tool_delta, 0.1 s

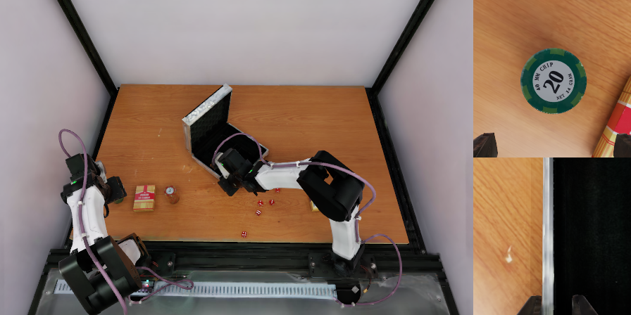R -49 906 462, -42 82 39, 66 -2 75, 13. L -410 833 373, -18 92 35, 88 -1 47, 58. Camera 934, -1 85 52, 100 1 0

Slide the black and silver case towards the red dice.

R483491487501498502487 L507500487500502501501
